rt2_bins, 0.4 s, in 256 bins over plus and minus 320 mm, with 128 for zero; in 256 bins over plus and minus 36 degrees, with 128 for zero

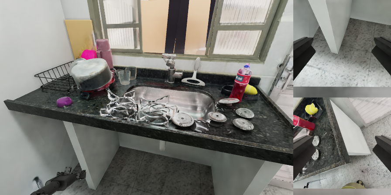R 378 -761 251, 69 8 -72, -49 -68 -54, 78. L 601 415 -353, 74 2 -67, 1 -100 -1, 78. Base. Head 0 30. Camera 109 2 437, 87 0 -50, 0 -100 0

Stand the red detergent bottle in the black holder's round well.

0 128 128 128 128 128 128 0 128 128 128 128 128 128 0 135 132 133 128 128
